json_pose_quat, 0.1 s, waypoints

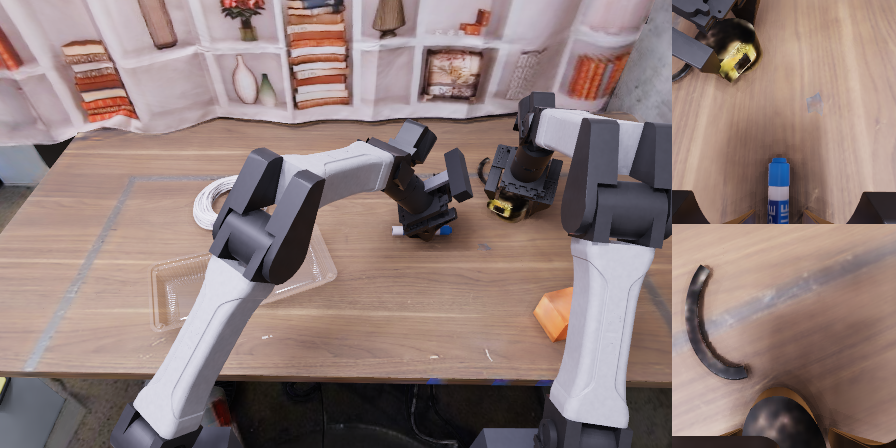R 501 -333 14, 40 -19 -90, -40 -91 1, 74. L 436 -143 17, 14 -64 -75, -98 -1 -18, 40. Camera -132 16 638, 68 2 -73, 1 -100 -2
{"right": {"position": [0.501, -0.333, 0.014], "rotation": [0.051, 0.954, -0.200, 0.219], "gripper": 0.074}, "left": {"position": [0.436, -0.143, 0.017], "rotation": [0.182, 0.644, -0.679, 0.302], "gripper": 0.040}}

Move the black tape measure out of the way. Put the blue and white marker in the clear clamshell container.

{"right": {"position": [0.504, -0.333, 0.016], "rotation": [0.051, 0.953, -0.200, 0.224], "gripper": 0.046}, "left": {"position": [0.434, -0.141, 0.011], "rotation": [0.182, 0.647, -0.679, 0.294], "gripper": 0.000}}
